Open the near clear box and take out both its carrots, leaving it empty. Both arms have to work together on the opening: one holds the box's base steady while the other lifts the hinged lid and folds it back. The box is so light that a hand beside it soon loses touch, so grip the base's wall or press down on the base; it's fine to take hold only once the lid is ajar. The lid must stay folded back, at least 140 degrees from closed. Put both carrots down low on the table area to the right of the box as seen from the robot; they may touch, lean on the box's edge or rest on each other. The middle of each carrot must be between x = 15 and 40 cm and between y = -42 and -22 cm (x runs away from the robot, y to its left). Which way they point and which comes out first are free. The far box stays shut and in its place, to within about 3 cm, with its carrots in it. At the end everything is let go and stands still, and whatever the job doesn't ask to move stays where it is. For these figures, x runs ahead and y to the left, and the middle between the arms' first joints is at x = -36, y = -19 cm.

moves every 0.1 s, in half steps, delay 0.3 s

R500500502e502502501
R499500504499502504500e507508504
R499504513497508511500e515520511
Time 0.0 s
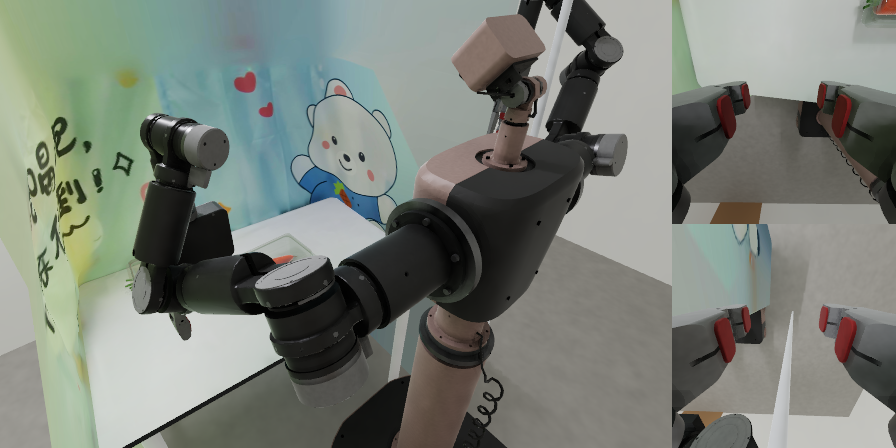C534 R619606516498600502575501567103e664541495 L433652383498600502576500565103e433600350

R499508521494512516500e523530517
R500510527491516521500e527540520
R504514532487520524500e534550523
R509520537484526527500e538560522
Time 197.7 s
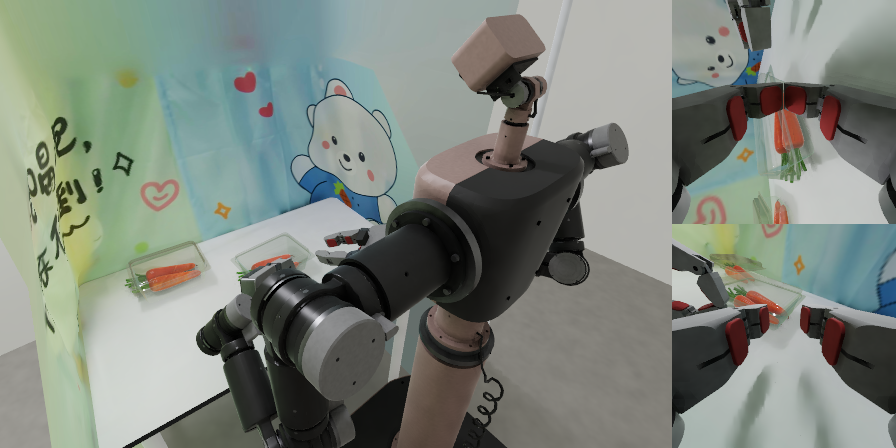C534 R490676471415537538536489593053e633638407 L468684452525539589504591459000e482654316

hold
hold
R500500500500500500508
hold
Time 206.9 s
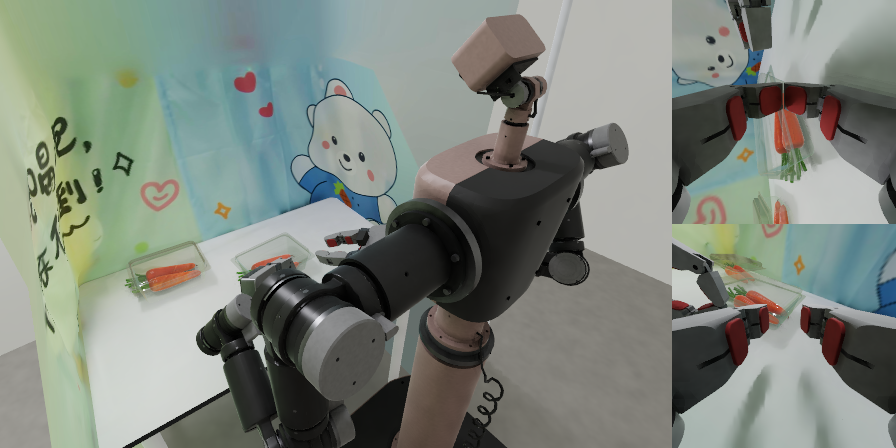C534 R490676471415537538536489593047e633638407 L468684452525539589505591459000e482654316

hold
R500498500500500500506
hold
hold
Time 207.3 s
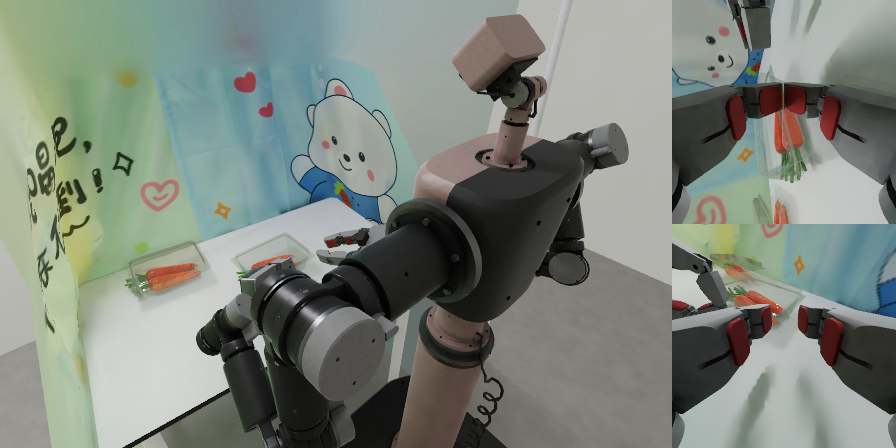C534 R490676471415537538536489593053e633638407 L468684452525539589505591459000e482654316

R500500500500500500508
hold
hold
R500500500500500500506
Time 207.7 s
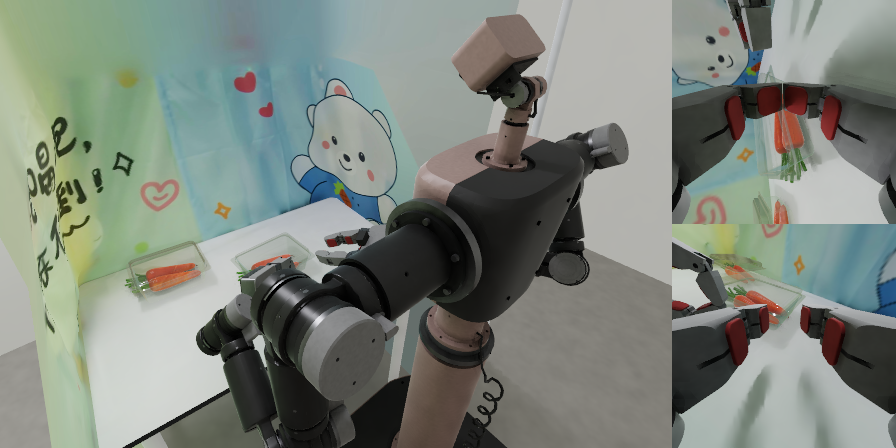C534 R490676471415537538536489593047e633638407 L468684452525539589505591459000e482654316

hold
R500500500500500500505
hold
hold
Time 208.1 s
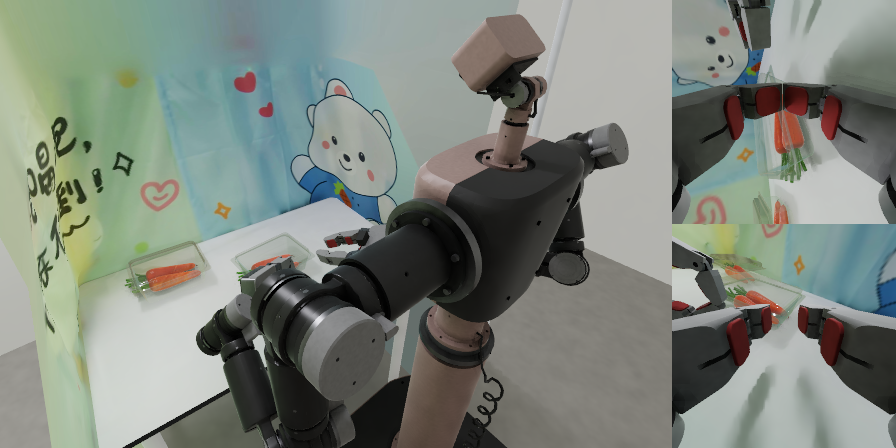C534 R490676471415537538536489593052e633638407 L468684452525539589505591459000e482654316

R500500500500500500507
hold
hold
R500500500500500500508
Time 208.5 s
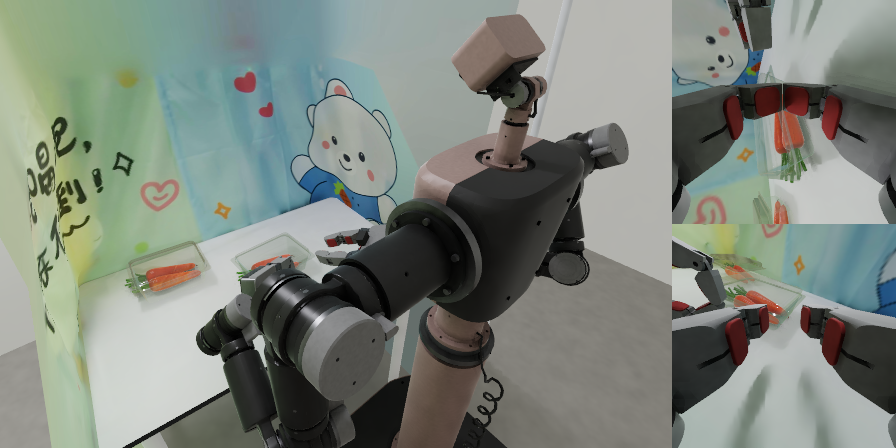C534 R490676471415537538536489593049e633638407 L468684452525539589505591459000e482654316

hold
hold
hold
hold
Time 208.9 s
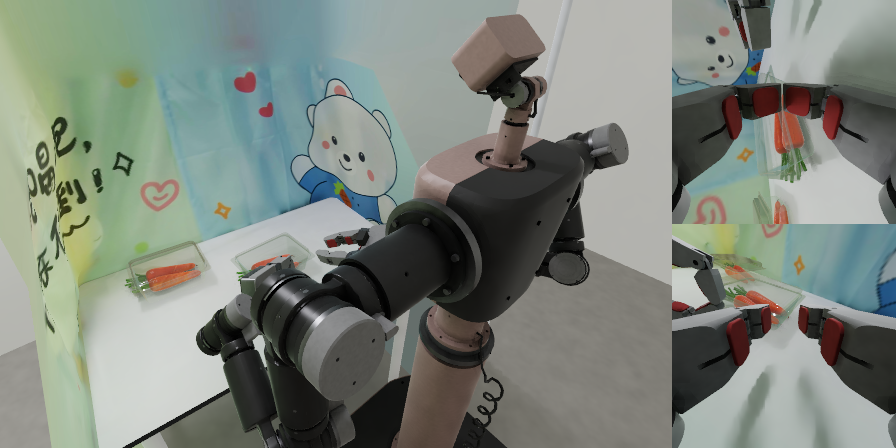C534 R490676471415537538536489593049e633638407 L468684452525539589505591459000e482654316

R500500500500500500506
hold
hold
R500500500500500500508
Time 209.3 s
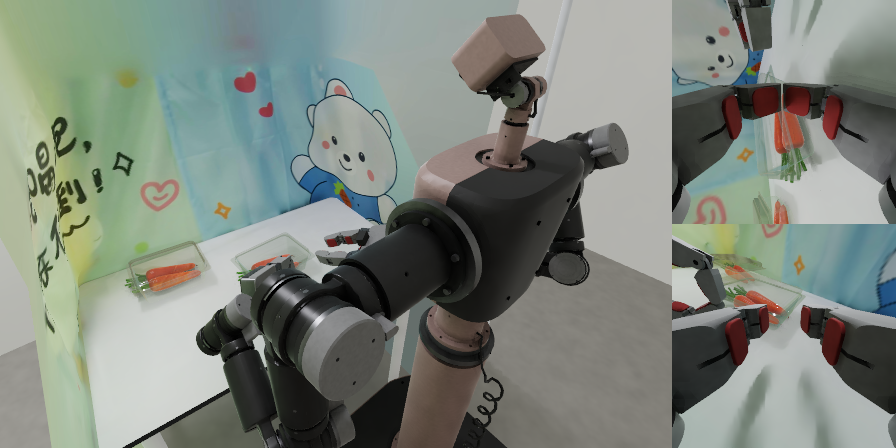C534 R490676471415537538536489593050e633638407 L468684452525539589505591459000e482654316

hold
hold
R500500500500500500505
hold
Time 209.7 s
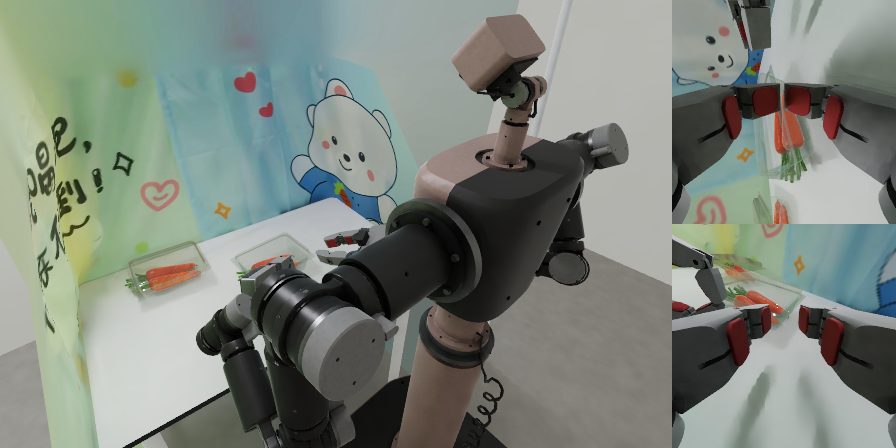C534 R490676471415537538536489593049e633638407 L468684452525539589505591459000e482654316

R500500500498500500506
hold
hold
R500500500500500500508
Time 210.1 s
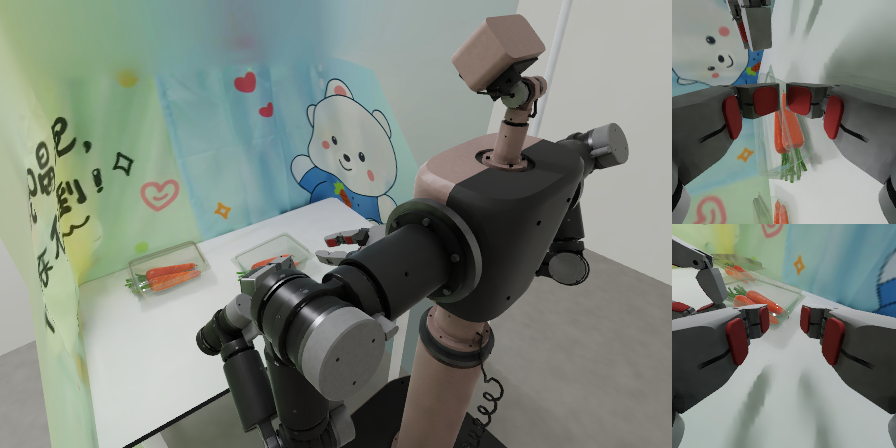C534 R490676471415537538536489593051e633638407 L468684452525539589505591459000e482654316

hold
hold
R500502500500500500506
R500500500
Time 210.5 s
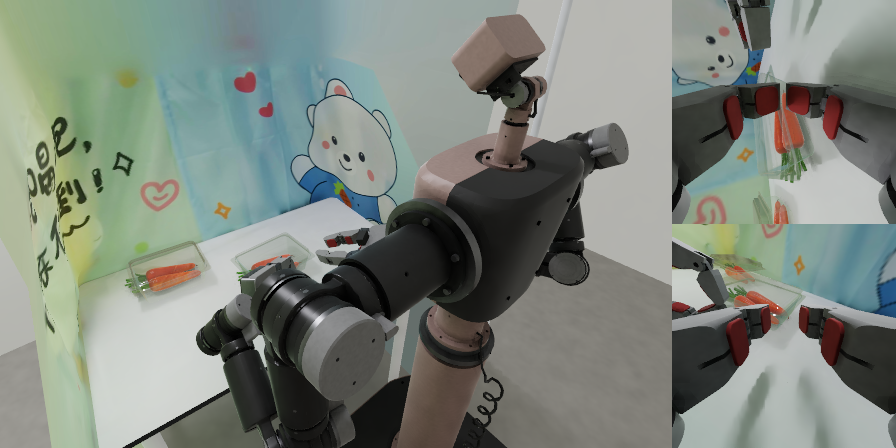C534 R490676471415537537536489593048e633638407 L468684452525539589505591459000e482654316

hold
hold
hold
R500500500500500500507
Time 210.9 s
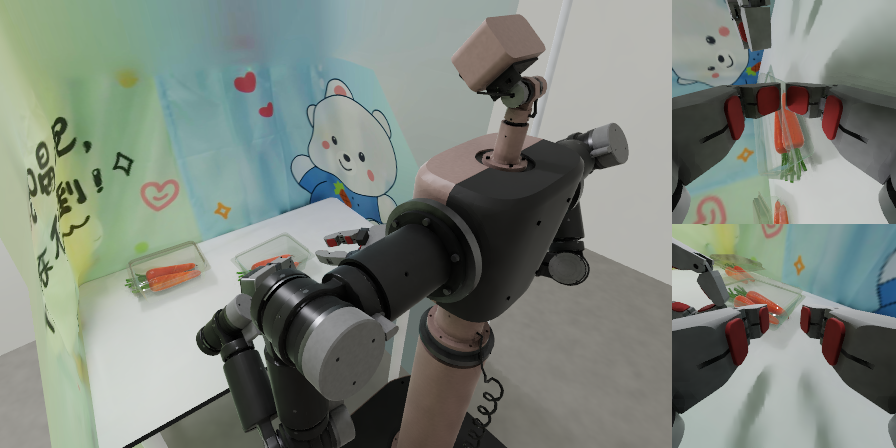C534 R490676471415537538536489593052e633638407 L468684452525539589505591459000e482654316

hold
hold
R500500500500500500505
hold
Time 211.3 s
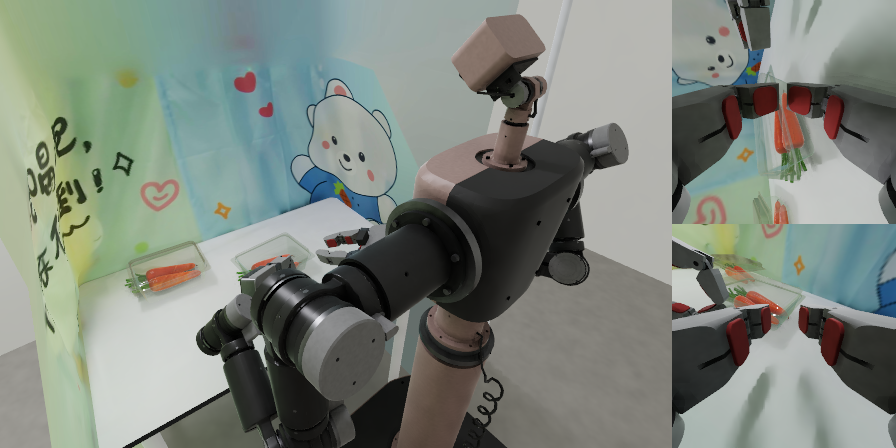C534 R490676471415537538536489593049e633638407 L468684452525539589505591459000e482654316

R500500500500500500506
hold
hold
R500500500500500500508
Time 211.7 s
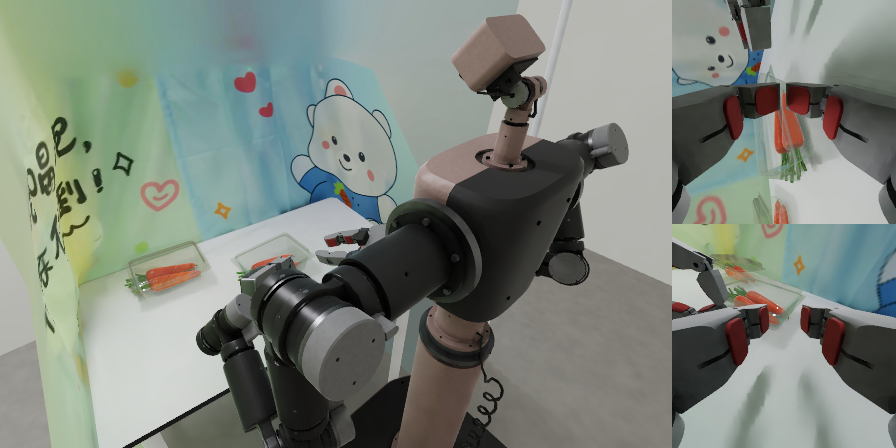C534 R490676471415537538536489593052e633638407 L468684452525539589505591459000e482654316

hold
hold
hold
hold
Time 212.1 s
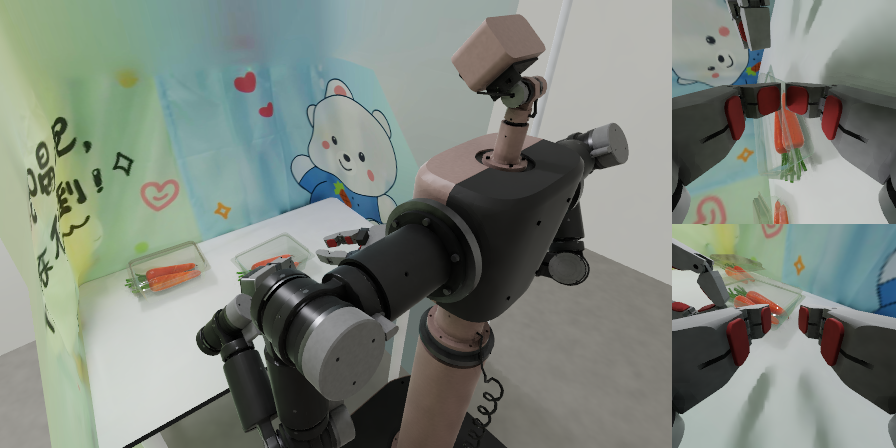C534 R490676471415537538536489593050e633638407 L468684452525539589505591459000e482654316

R500500500500500500506
hold
hold
R500500500500500500508
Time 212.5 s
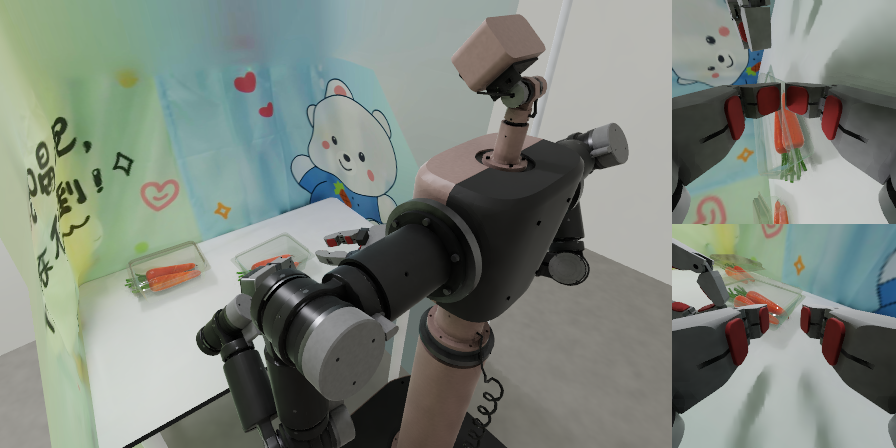C534 R490676471415537538536489593051e633638407 L468684452525539589505591459000e482654316

hold
hold
R500500500500500500506
hold
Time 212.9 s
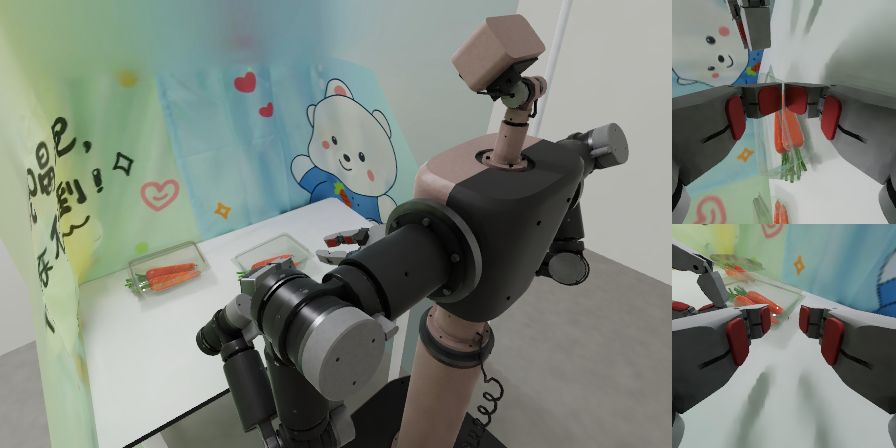C534 R490676471415537538536489593048e633638407 L468684452525539589505591459000e482654316

hold
hold
hold
R500500500500500500507
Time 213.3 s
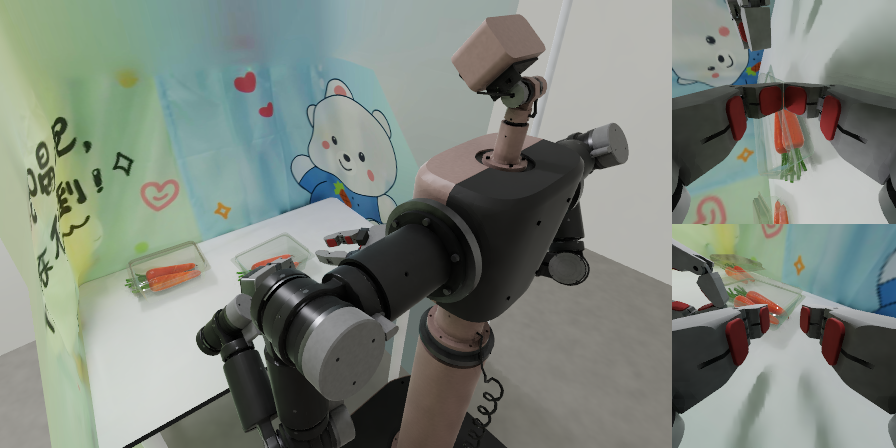C534 R490676471415537538536489593052e633638407 L468684452525539589505591459000e482654316

hold
hold
R500500500500500500508
hold
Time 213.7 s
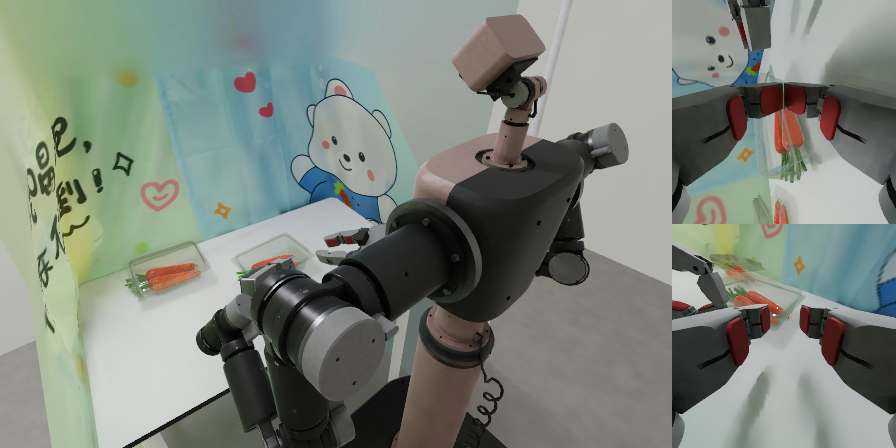C534 R490676471415537538536489593045e633638407 L468684452525539589505591459000e482654316

hold
hold
hold
R500500500500500500506
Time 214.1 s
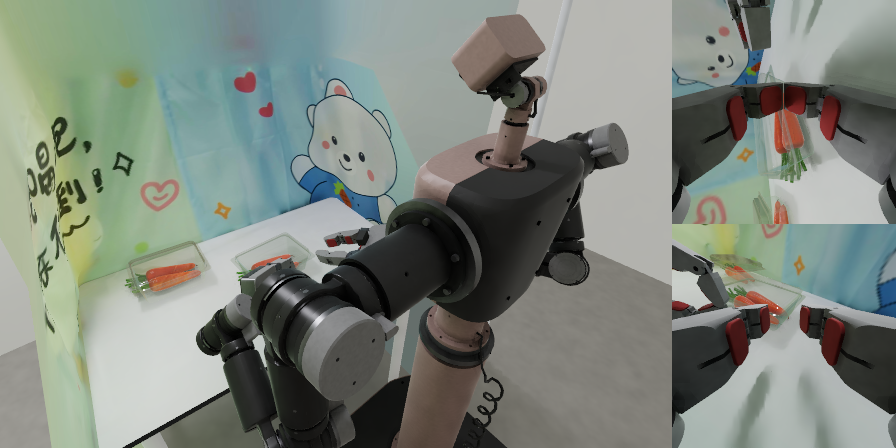C534 R490676471415537538536489593052e633638407 L468684452525539589505591459000e482654316

hold
hold
R500500500500500500509
hold
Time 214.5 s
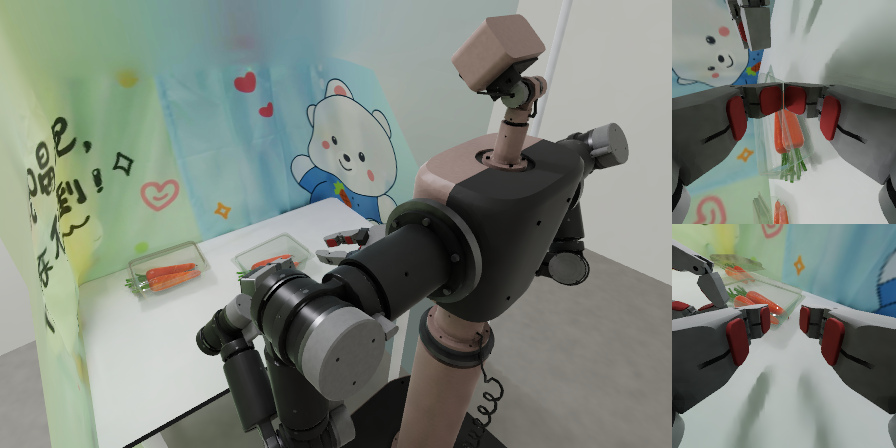C534 R490676471415537538536489593047e633638407 L468684452525539589505591459000e482654316

hold
R500500500500500500505
hold
hold
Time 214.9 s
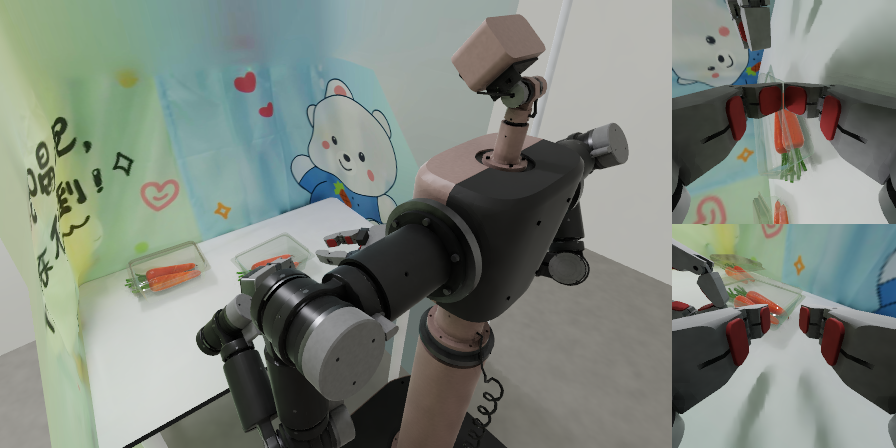C534 R490676471415537538536489593051e633638407 L468684452525539589505591459000e482654316

hold
hold
R500500500500500500507
hold
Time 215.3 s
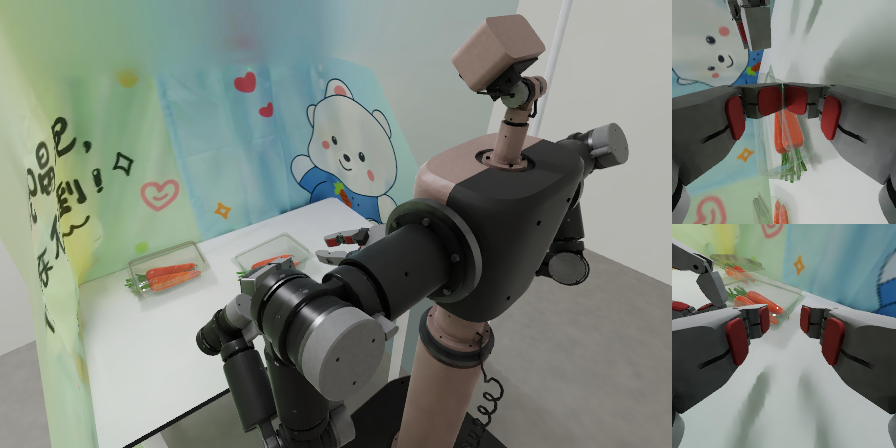C534 R490676471415537538536489593045e633638407 L468684452525539589505591459000e482654316

hold
R500500500500500500506
hold
R500500500500500500505
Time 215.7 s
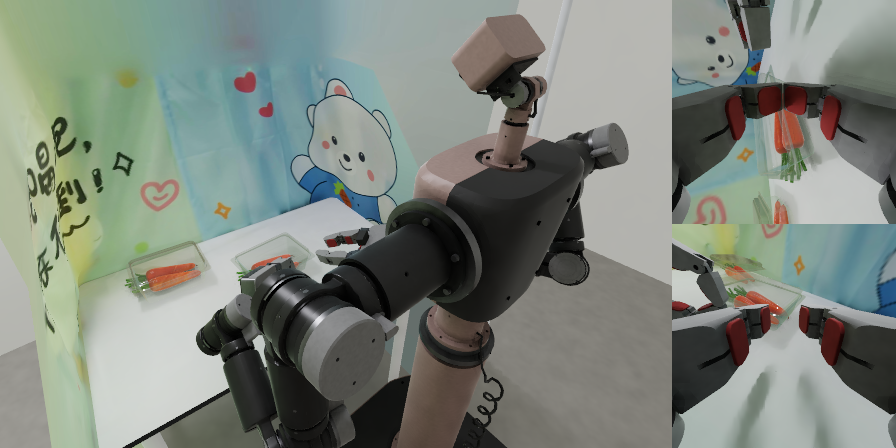C534 R490676471415537538536489593050e633638407 L468684452525539589505591459000e482654316

hold
hold
R500500500500500500508
hold
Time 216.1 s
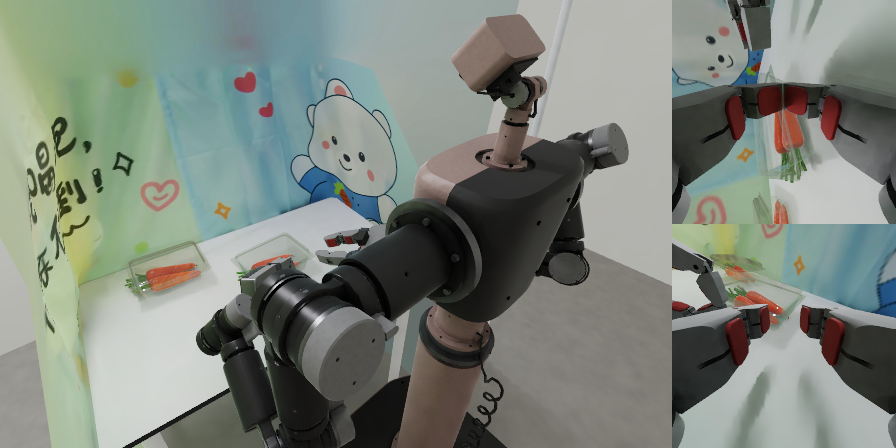C534 R490676471415537538536489593048e633638407 L468684452525539589505591459000e482654316

hold
R500500500500500500507
hold
hold
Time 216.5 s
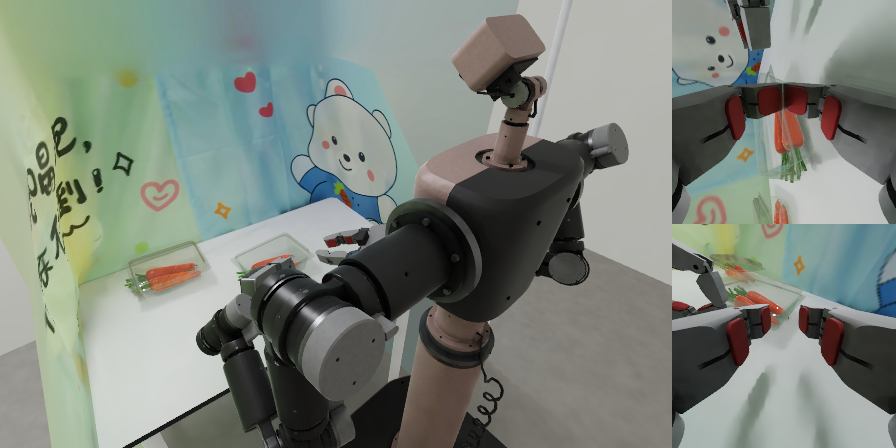C534 R490676471415537538536489593053e633638407 L468684452525539589505591459000e482654316

hold
hold
R500500500500500500506
R500500500
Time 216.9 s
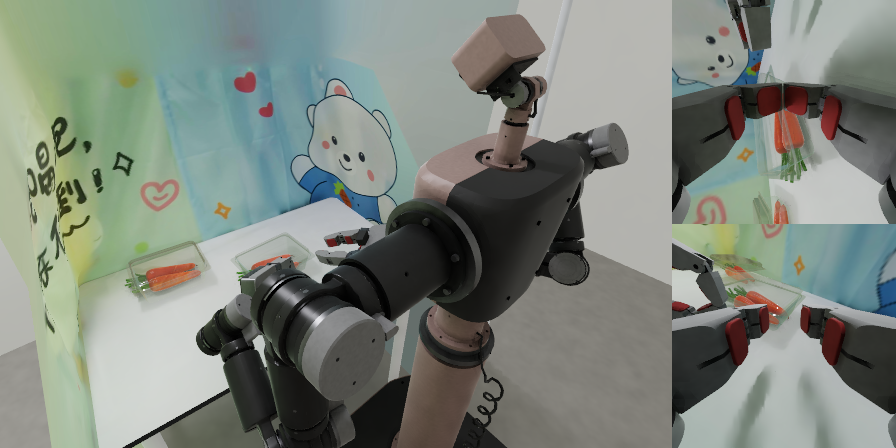C534 R490676471415537538536489593049e633638407 L468684452525539589505591459000e482654316

hold
R500500500500500500508
hold
hold
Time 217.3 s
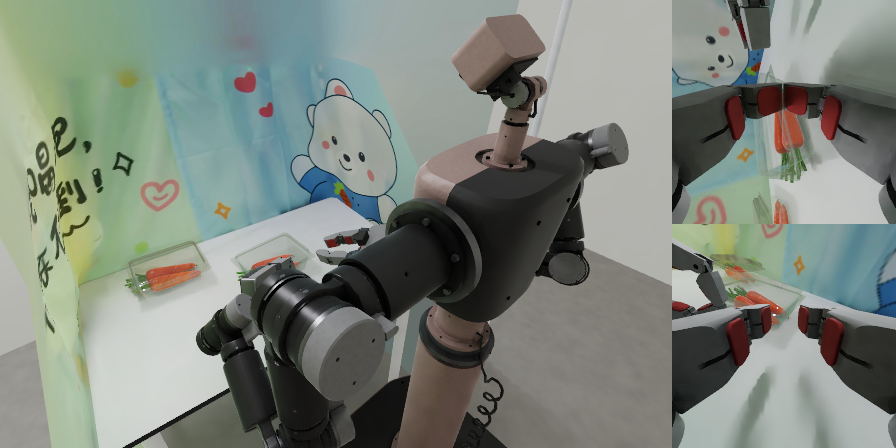C534 R490676471415537538536489593053e633638407 L468684452525539589505591459000e482654316

R500500500500500500505 L498494500501502498520
L498488500501504496520
R500500500500500500506 L494482501502506491540
L495480503503508489529
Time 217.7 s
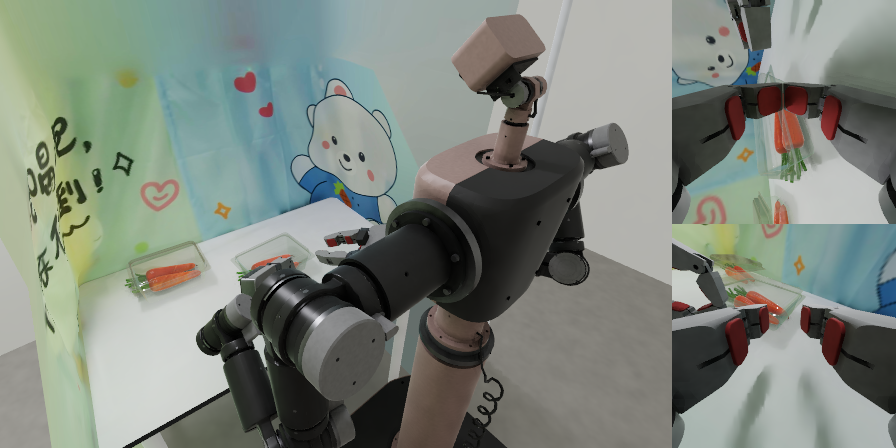C534 R490676471415537538536489593048e633638407 L468684452525539589505591459006e481654316

L489478505503508489539
R500500500500500500509 L489476505503510487529
L487476507503508487536
L484478510503508489526
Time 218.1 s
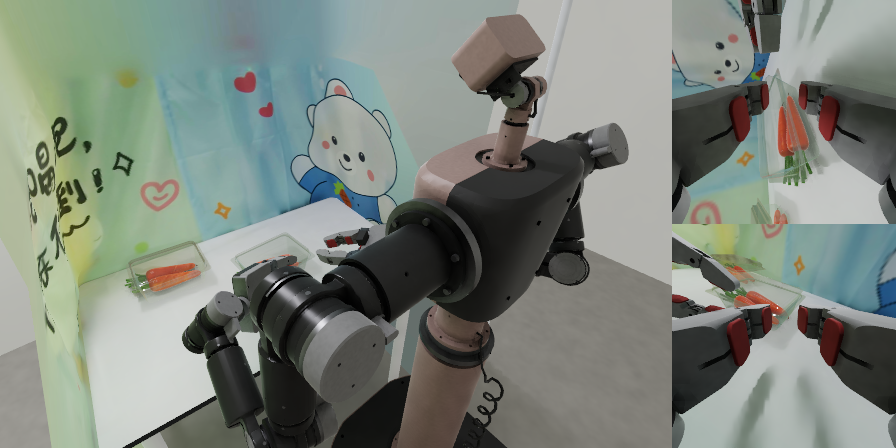C534 R490676471415537538536489593048e633638407 L467680452532535588509591460062e474652318

R500500500500500500505 L486484512502506491510
R500500500 L485488514502504491500
R500500500500500500505 L490494511501504496500
L490496509501502498500
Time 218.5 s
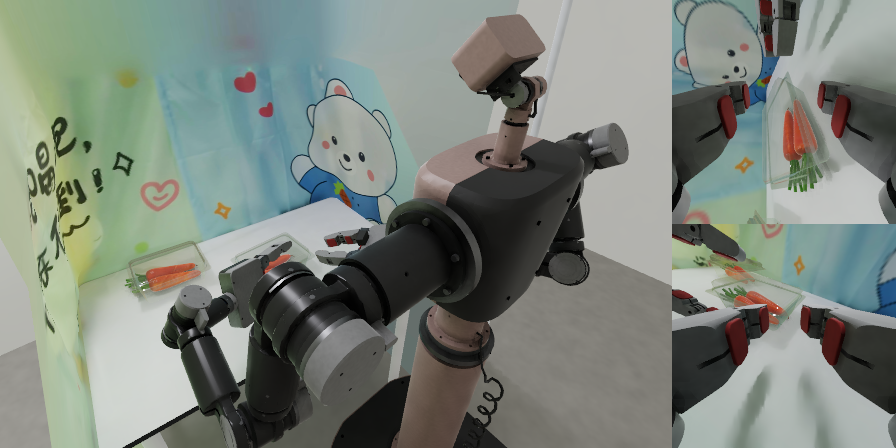C534 R490676471415537538536489593049e633638407 L465676454541530586515591461106e465648322

L495498505
R500500500500500500508
R500500500
hold
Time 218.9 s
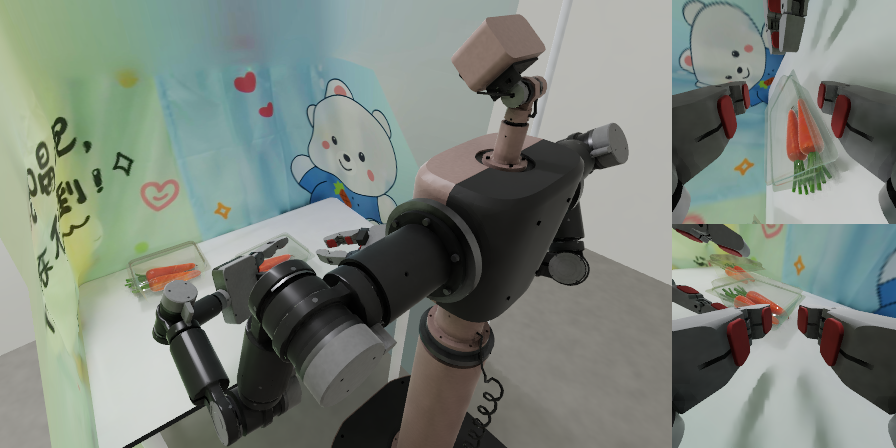C534 R490676471415537538536489593053e633638407 L463675455544528586517591462106e461646325

R500500500500500500507
hold
hold
hold
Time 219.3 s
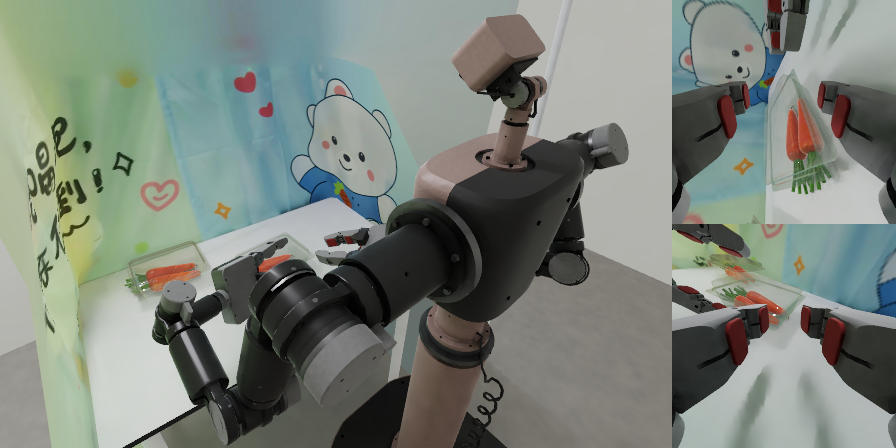C534 R490676471415537538536489593049e633638407 L463675456544528586517591462106e461646326

hold
R500500500500500500507
hold
hold
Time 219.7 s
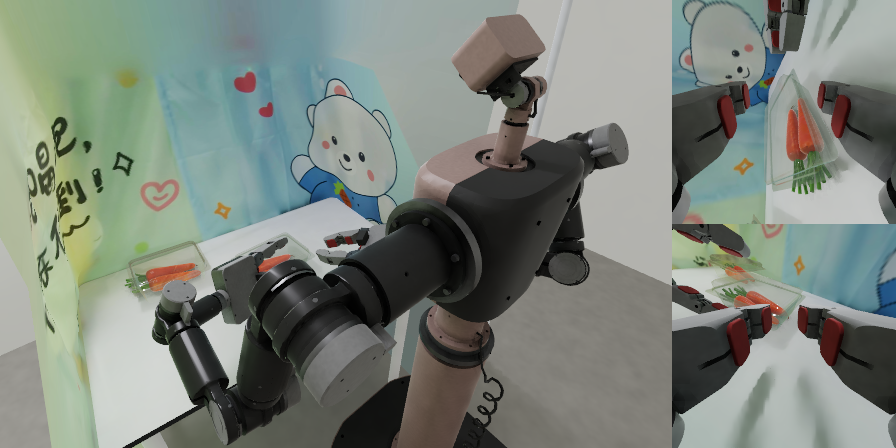C534 R490676471415537538536489593053e633638407 L463675456544528586517591462106e461646326

R500500500500500500507
hold
hold
R500500500500500500505
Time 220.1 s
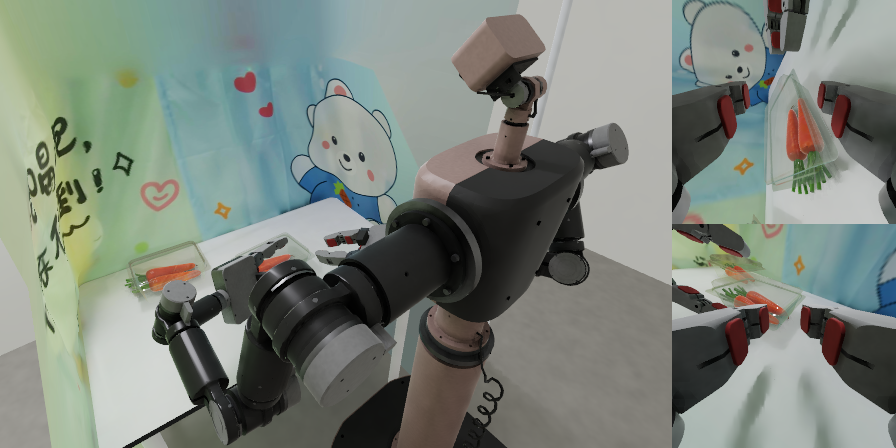C534 R490676471415537538536489593046e633638407 L463675456544528586517591462106e461646326

hold
R500500500500500500506
hold
hold
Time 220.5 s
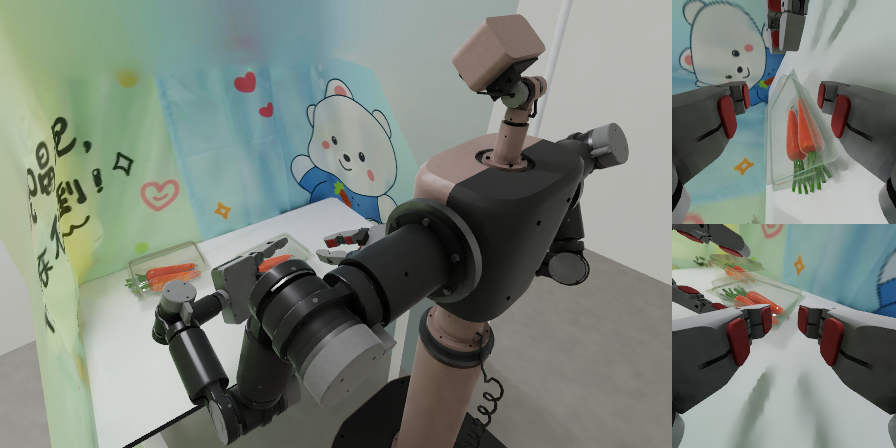C534 R490676471415537538536489593053e633638407 L463675456544528586517591462106e461646326

R500500500500500500508
hold
hold
R500500500500500500505
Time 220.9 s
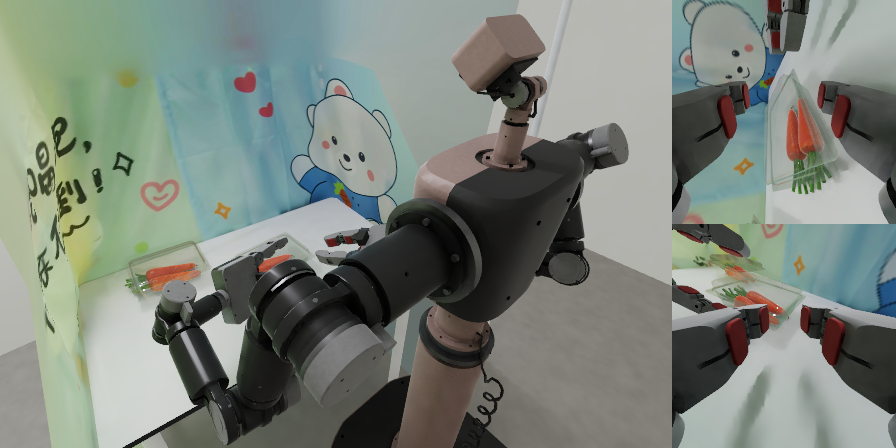C534 R490676471415537538536489593047e633638407 L463675456544528586517591462106e461646326

hold
R500500500500500500505
hold
hold
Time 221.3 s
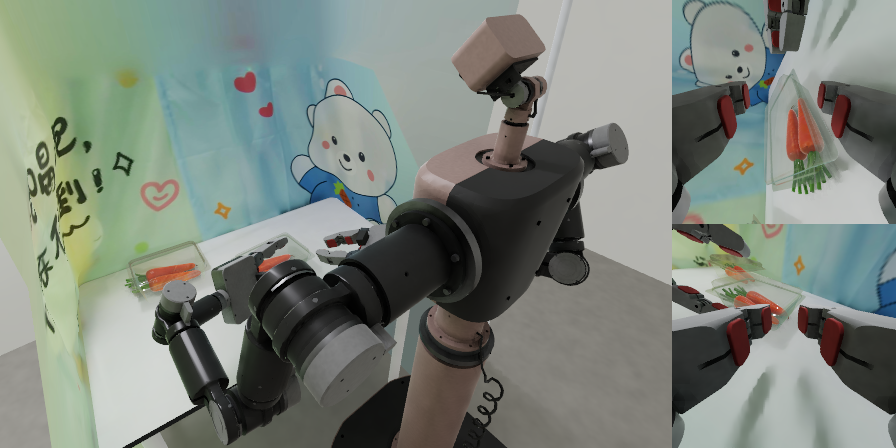C534 R490676471415537538536489593052e633638407 L463675456544528586517591462106e461646326

R500500500500500500508
hold
hold
R500500500500500500506
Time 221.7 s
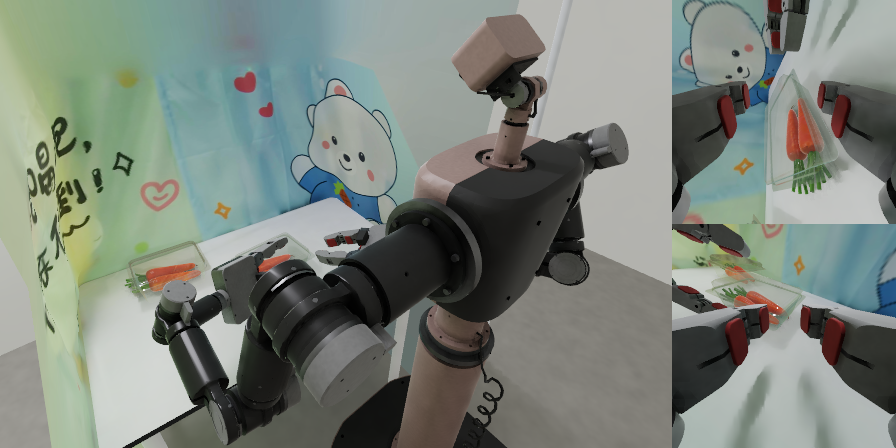C534 R490676471415537538536489593049e633638407 L463675456544528586517591462106e461646326

hold
R500500500500500500505
hold
hold
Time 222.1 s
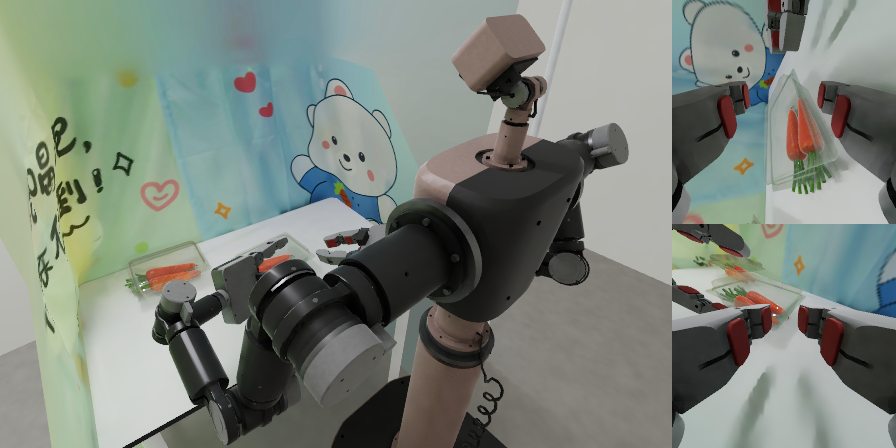C534 R490676471415537538536489593052e633638407 L463675456544528586517591462106e461646326

R500500500500500500507
hold
hold
R500500500500500500505
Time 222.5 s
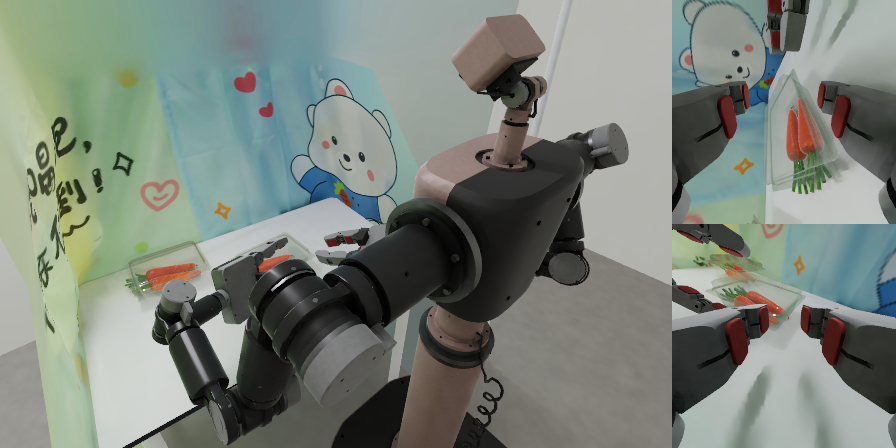C534 R490676471415537538536489593048e633638407 L463675456544528586517591462106e461646326

hold
hold
hold
hold
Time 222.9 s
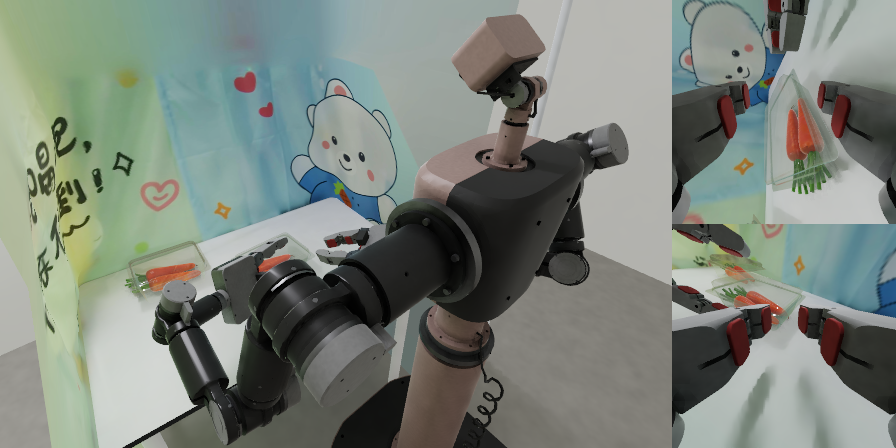C534 R490676471415537538536489593048e633638407 L463675456544528586517591462106e461646326

R500500500500500500508
hold
hold
R500500500500500500507
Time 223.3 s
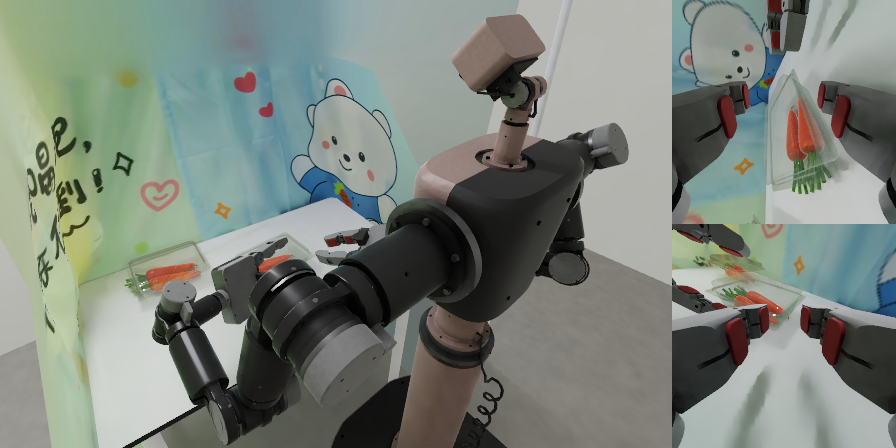C534 R490676471415537538536489593048e633638407 L463675456544528586517591462106e461646326

hold
hold
hold
hold
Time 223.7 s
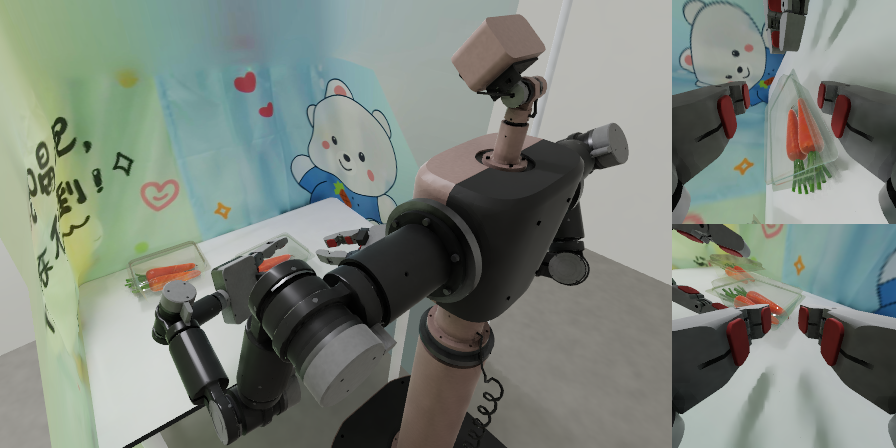C534 R490676471415537537536489593051e633638407 L463675456544528586517591462106e461646326

R500500500500500500507
hold
hold
R500500500500500500508
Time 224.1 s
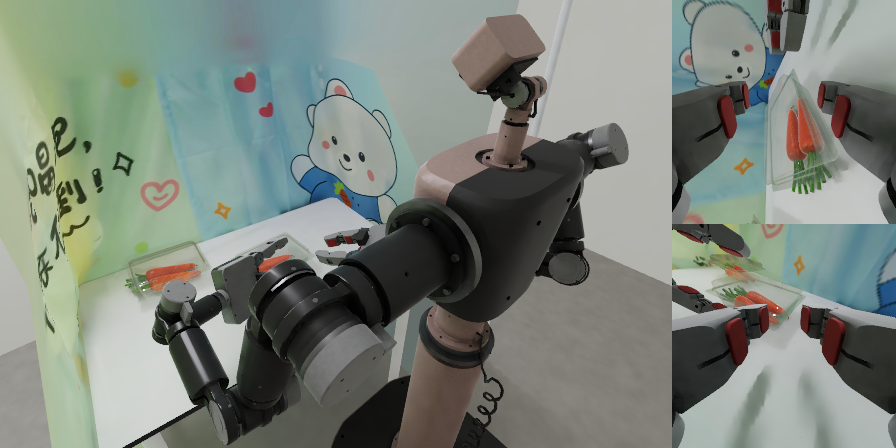C534 R490676471415537537536489593049e633638407 L463675456544528586517591462106e461646326

hold
hold
hold
hold
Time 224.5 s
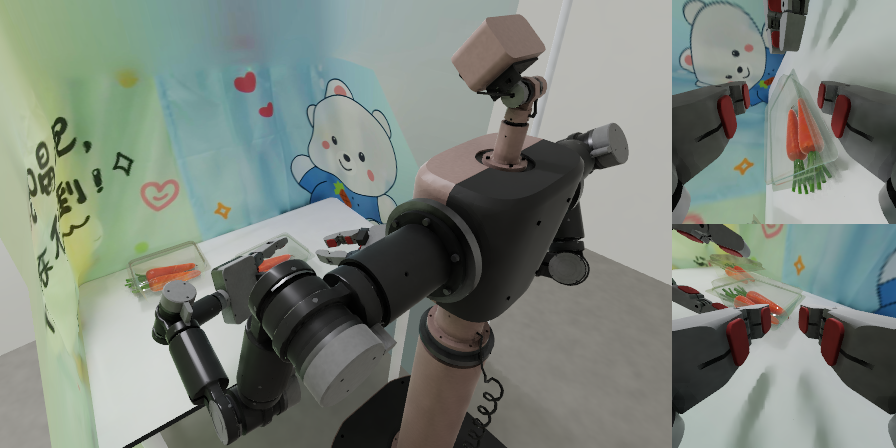C534 R490676471415537537536489593049e633638407 L463675456544528586517591462106e461646326

R500500500500500500506
hold
hold
R500500500500500500508
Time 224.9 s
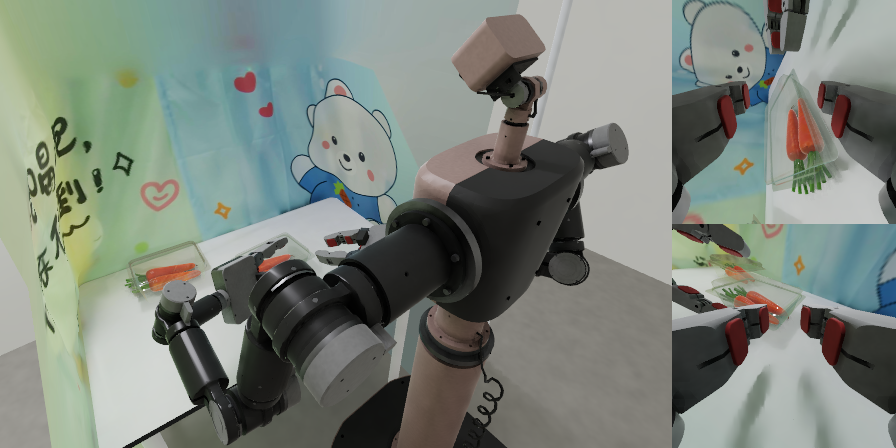C534 R490676471415537537536489593052e633638407 L463675456544528586517591462106e461646326

hold
hold
R500500500500500500506
hold
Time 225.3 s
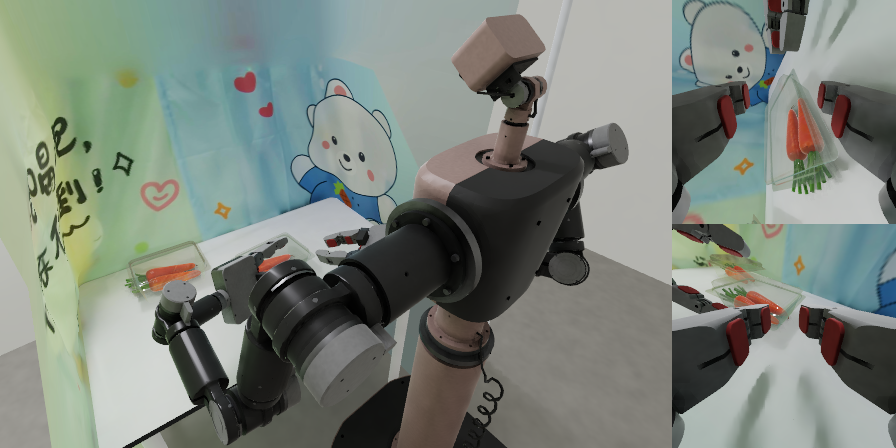C534 R490676471415537537536489593048e633638407 L463675456544528586517591462106e461646326

R500500500500500500505
hold
hold
R500500498500500500508
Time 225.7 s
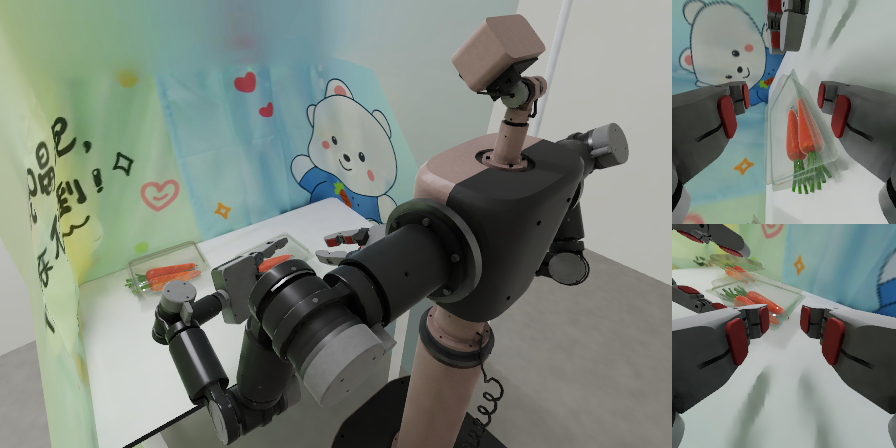C534 R490676471415537537536489593052e633638407 L463675456544528586517591462106e461646326

hold
hold
R500500500500500500506
hold
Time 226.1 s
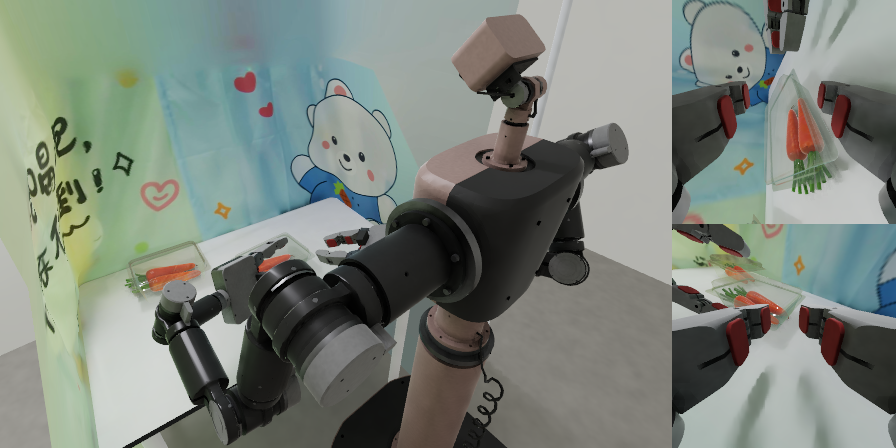C534 R490676471415536538536489593048e633638407 L463675456544528586517591462106e461646326

hold
hold
hold
R500500500500500500508
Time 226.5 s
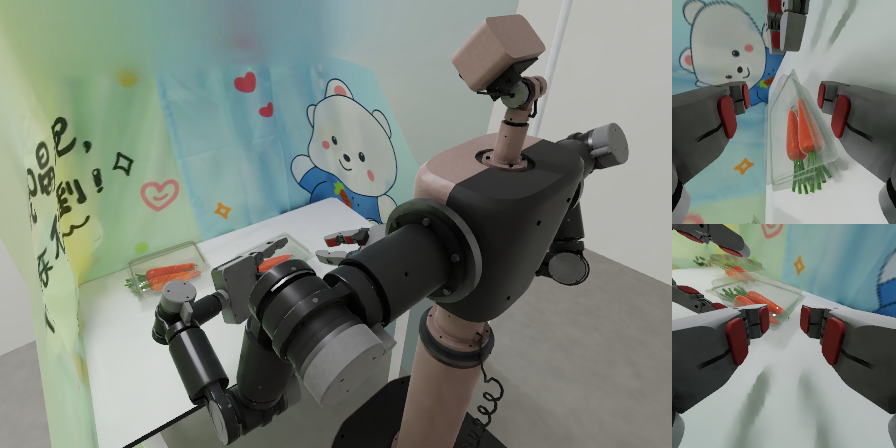C534 R490676471415536538536489593052e633638407 L463675456544528586517591462106e461646326

hold
hold
R500500500500500500507
hold
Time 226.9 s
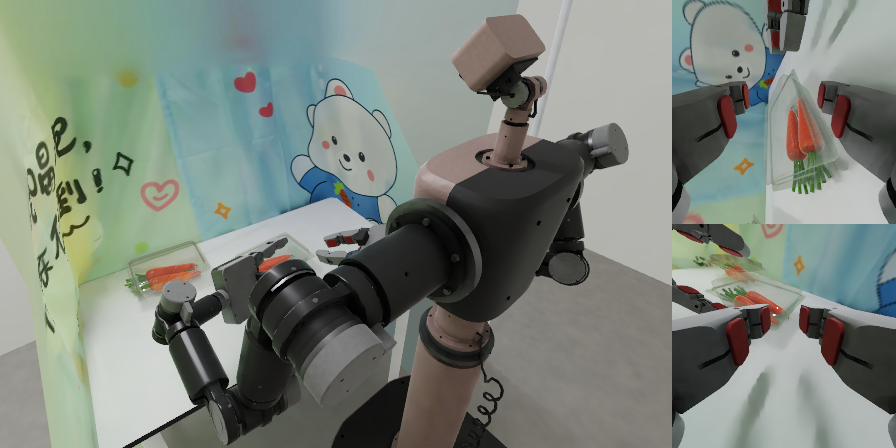C534 R490676471415536538536489593048e633638407 L463675456544528586517591462106e461646326

hold
hold
hold
R500500500500500500507
